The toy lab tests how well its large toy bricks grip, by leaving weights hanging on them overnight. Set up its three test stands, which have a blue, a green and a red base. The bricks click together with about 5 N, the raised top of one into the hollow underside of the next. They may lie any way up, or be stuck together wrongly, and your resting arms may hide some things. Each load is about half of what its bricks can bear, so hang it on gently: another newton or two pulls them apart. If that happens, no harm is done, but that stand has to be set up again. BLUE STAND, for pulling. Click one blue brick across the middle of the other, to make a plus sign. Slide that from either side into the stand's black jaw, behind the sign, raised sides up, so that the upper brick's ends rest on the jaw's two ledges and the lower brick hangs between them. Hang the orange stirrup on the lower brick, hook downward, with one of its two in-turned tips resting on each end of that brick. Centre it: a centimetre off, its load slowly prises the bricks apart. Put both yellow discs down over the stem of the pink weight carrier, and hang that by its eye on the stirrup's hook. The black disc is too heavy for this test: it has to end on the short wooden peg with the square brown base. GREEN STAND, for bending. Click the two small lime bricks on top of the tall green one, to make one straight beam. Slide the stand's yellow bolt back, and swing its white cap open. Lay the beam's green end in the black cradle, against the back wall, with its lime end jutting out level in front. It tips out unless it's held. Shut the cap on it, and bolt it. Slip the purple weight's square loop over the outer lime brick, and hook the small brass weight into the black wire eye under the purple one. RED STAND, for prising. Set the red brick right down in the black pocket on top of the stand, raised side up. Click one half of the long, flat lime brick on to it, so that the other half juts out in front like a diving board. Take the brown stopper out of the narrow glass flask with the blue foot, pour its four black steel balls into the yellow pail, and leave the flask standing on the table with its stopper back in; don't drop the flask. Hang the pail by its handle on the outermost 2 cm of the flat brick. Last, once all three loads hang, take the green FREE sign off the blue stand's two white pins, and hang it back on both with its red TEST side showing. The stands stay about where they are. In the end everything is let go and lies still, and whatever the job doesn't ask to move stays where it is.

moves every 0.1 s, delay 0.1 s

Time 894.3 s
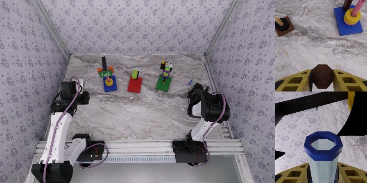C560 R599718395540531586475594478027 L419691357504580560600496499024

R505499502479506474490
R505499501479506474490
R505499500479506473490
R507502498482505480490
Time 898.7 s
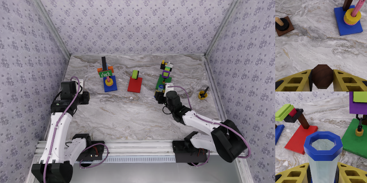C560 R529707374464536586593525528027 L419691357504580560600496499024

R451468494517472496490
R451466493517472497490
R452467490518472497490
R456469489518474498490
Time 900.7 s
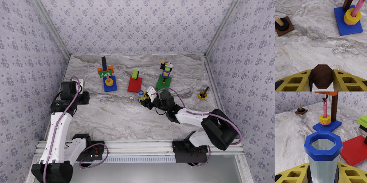C560 R503703363420522556558503581027 L419691357504580560600496499024

R492480502506497503490
R492481502506497503490
R492481503506497503490
R492481503506498502490
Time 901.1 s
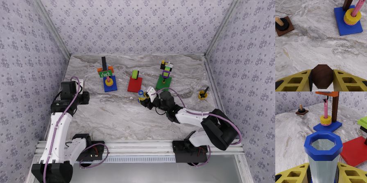C560 R502703363420521556557502582027 L419691357504580560600496499024

R493482503505498502490
R493482503505498502490
R493482503505498502490
R493482503505498502490
R493482503505498502490
R494485502504498502490
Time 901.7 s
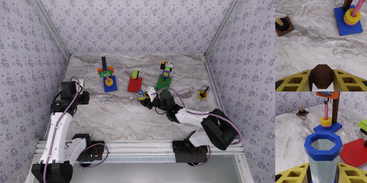C560 R501701364419519556557501582027 L419691357504580560600496499024

R497491500503499501490
R498496499
R499497499
R500497500
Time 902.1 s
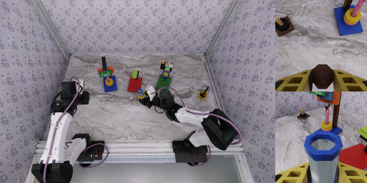C560 R500699364418518555556500583027 L419691357504580560600496499024

R500497500
R500497500
R500497500
R500497501
R500497500
R500497500
R500497501 L503497498499502500490
R500497501 L506494496499503500490
R500497501 L516485494500505501490
R500497500 L525476492502507502490
R500497500 L528470491504508503490
R500497501 L522471490504505503490
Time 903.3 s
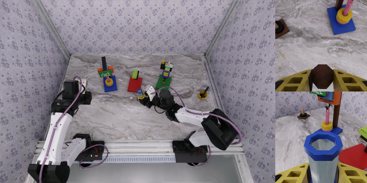C560 R500699363418518555556500583027 L427687356509579561599497489024

R500497501 L517475490503503502490
R500497501 L516478491503502502490
R500497501 L520478498506503501490
R500497501 L524477505508503500490
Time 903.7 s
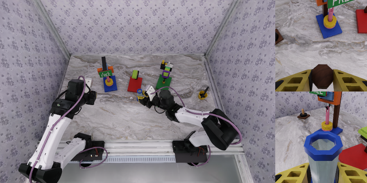C560 R500699363418518555556500583027 L434681354513576563598500481024

R500497501 L529476507510504499490
R500497501 L534475510511505498490
R500497501 L538482510511506498490
R500498500 L539489511510505499490
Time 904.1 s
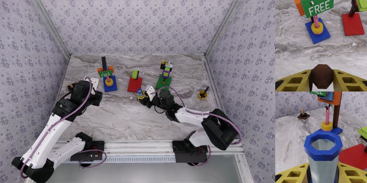C560 R500699364418518555556500583027 L445677354520572567596501470024

R500498500 L542490510510505498490
L543490509510505496490
L529492508508502496490
L529493506508502496490
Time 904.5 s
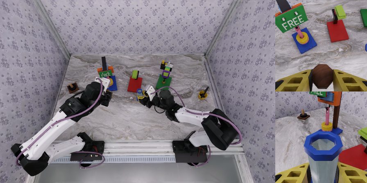C560 R500699364418518555556499583027 L458676355528567568592502461024

L534493502508503495490
L531495501507503496490
L533496499507503496490
L535495497507503495490
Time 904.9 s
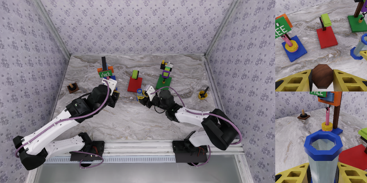C560 R500699363418518555556499583027 L467674354534562571590502455024

L532495497506503495490
L533496495506503494490
L534495492506503493490
L530496492505503494490
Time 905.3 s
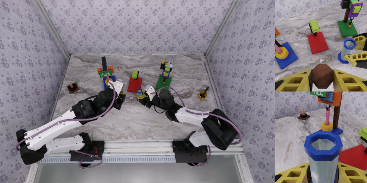C560 R500699363418518555556499583027 L478673351542557570586500448024

L529496492505502494490
L525497494505501495490
L525498493504502495490
L522500496503502496490
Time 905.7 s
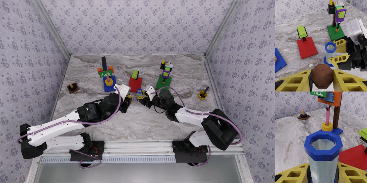C560 R500698363418517555555499583027 L486672347549553570582499443024

L519501498503501497490
L518502499502501497490
L514503499
L510503503
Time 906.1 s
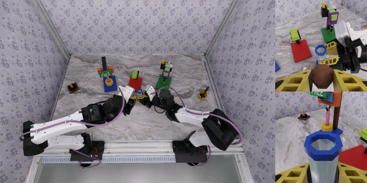C560 R500698363418517555555499583027 L490672347551551569581498441024

L507502506
L506503509502499499490
L507504510
L506504510
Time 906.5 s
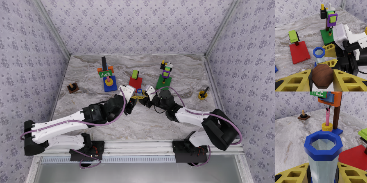C560 R500698363418517555555499583027 L491672348552549570582496442024

L507504507
L507504503
L506504502
L506504502
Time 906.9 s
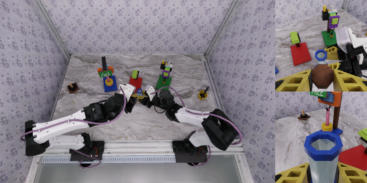C560 R500698363418517555555499583027 L491672349552548571582496443024

L505504501
L505504501
L505505502
L505504502
L505505501
L505504501
L505504501
L505504501
L505504501
L505505501
L505504501
L504504501
L503502501
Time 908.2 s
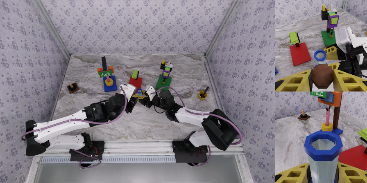C560 R500698363418517555555499583027 L492672349552549570581497442024

L502501500
L502502500
L502502501
L502502501
L502502500
L502502500
L502502501
L502502501
L502502500
L502502500
L502502500
L502502501
L502502501
L502502500
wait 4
L503503505
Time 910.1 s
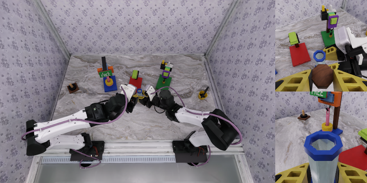C560 R500698363418517555555499583027 L492673350552549570581497442024

L505505511501500500490
L507506515501499499490
L508506516
L509503515501499499490
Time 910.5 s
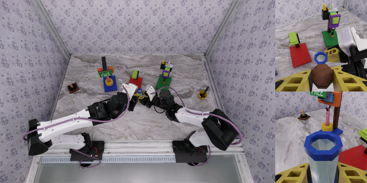C560 R500698363418517555555499583027 L494675353551549571582498443024

L509502515502499498490
L509501516502499498490
L509501516502499498490
L509501516
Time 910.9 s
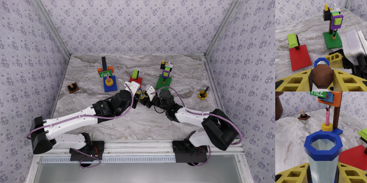C560 R500698363418517555555499583027 L496677358549549572583498444024

L508501513
L507499511502500498490
L505496507502500497490
L505497506
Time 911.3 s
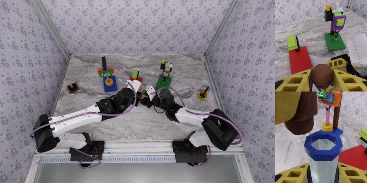C560 R500698363418517555555499583027 L498680361549548573583499445024

L503498504
L502499503
L502500502
L502500502
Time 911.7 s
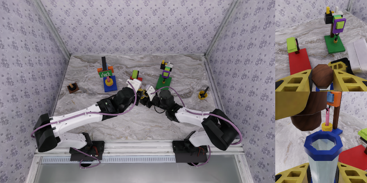C560 R500698364418517555556499583027 L498679362549546574584498445024

L502500502
L501500502
hold
hold
hold
L500500500
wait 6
L499495499501500499490
L497490498502500498490
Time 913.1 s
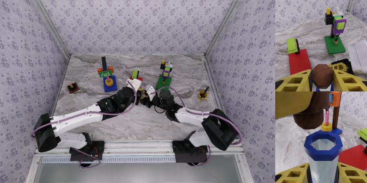C560 R500698364418517555556499583027 L498679363549546574584498445024

L497490497501505498490
L497489496501510498490
L497488495502513498490
L497484494502515498490
L497487491501517500490
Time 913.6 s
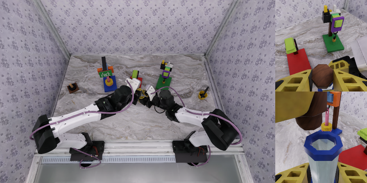C560 R500698364418517555556499583027 L497679363554547569580498439024

L496492489499518502490
L498486488501520501490
L499480488502521499490
L499480487502521499490
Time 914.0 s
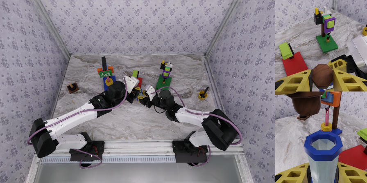C560 R500698364418517555556499583027 L497677364564547561569498428024

L499481486501521499490
L503488487500516500490
L505493490499511501490
L505490491500511501490
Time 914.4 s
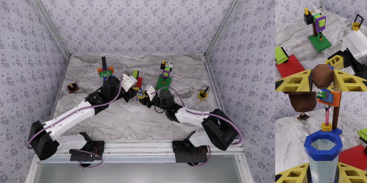C560 R500698364418517555556499583027 L496677364572548550558498418024

L502488493500512500490
L500486495499513500490
L500486495499514499490
L501487494498514499490
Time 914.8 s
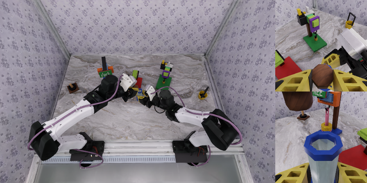C560 R500698364418517555556499583027 L496676364577548542548498413024

L501488493498514498490
L501488493497515498490
L500486493497515497490
L501486493497515497490
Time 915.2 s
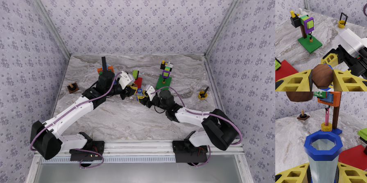C560 R500698364418517555556499583027 L495676364582547533540495408024

L501487492497515497490
L502488491497513498490
L502489492497512498490
L503492491498510499490
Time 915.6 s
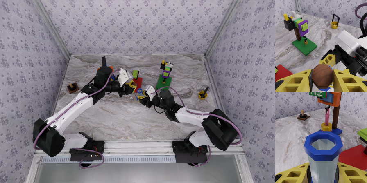C560 R500698364418517555556499583027 L495674365586545522529493404024

L503494493498508499490
L504499494499505501490
L505502496500502502490
L506504496
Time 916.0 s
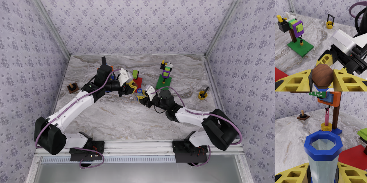C560 R500698364418517555556499583027 L496675364587545518524493403024

L507506497
L505504498499501501490
L502503499498501500490
L502504498499501501490
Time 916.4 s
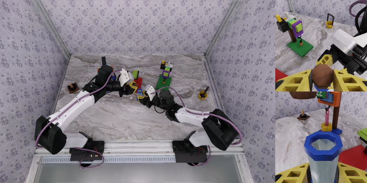C560 R500698364418517555556499583027 L497676365587546518524493403024

L504505497
L507507496
L507508497499501502490
L506506497
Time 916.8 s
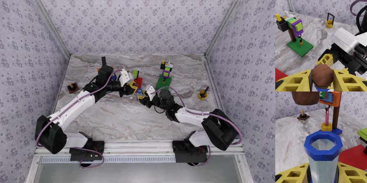C560 R500698364418517555556499583027 L497677365587546518524493403024

L505503497
L503501498
L503501498
L503501498
L503501498
L503500498
L503500498
L502500498
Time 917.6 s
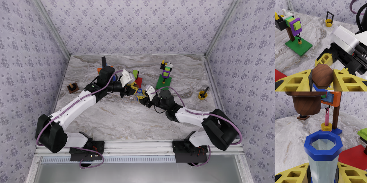C560 R500698364418517555556499583027 L498678364587546517523493403024

L502500498
L502500498
L502500498
L501500498
L501500498
L501500499
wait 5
L503502500501500501490
L505504500502501501490
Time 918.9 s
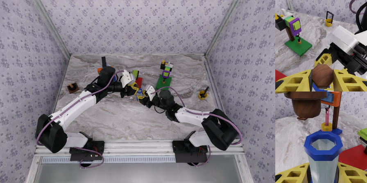C560 R500698364418517555556499583027 L499678364587547517523493403024

L506505501
L506505502503501500490
L506504503504501500490
L506504503505501500490
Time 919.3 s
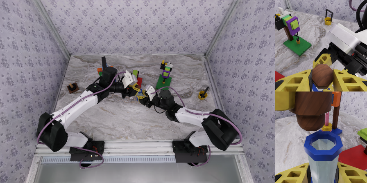C560 R500698364418517555556499583027 L501680364586548516522495402024

L504504502503500500490
L502504502
L501503501
L500503501
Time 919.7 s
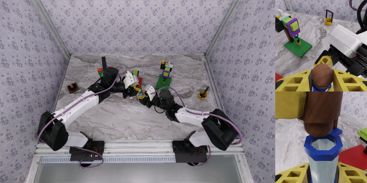C560 R500698364418517555556499583027 L502680365586548517521497402024

L500503500
L500503500
L500503500
L500503500
L500502500
hold
